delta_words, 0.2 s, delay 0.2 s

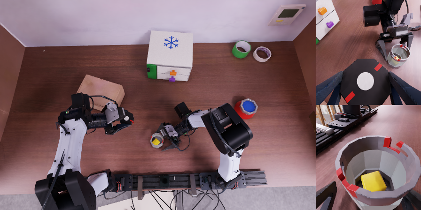R 8 872 149, -83 35 -44, -46 4 89, 84. L -132 724 219, 80 55 24, 29 0 -96, 58. Camera 894, 0 93 36, 100 0 0

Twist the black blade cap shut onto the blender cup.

R left 6 up 3 away 4 tipaway 1 ccw 1 tipleft 1 close 1 L right 0 tipaway 0 close 18
